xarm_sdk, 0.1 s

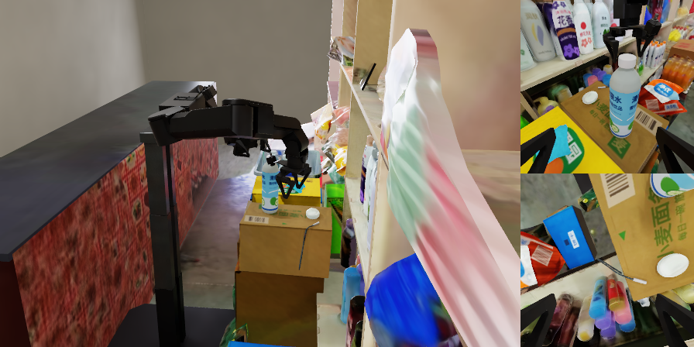R 429 -233 346, -8 4 -100, 39 92 0, 99. L 280 40 392, 64 -72 -26, -75 -66 -1, 99. Camera 488 -1763 964, -10 93 -34, 99 11 0
right.set_servo_cartesian([428.8, -232.8, 345.7, 179.8, -5.0, 156.9])
right.set_gripper_position(842)
left.set_servo_cartesian([280.4, 40.3, 392.1, -177.8, -75.0, -50.8])
left.set_gripper_position(845)

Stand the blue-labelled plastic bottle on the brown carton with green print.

finish()
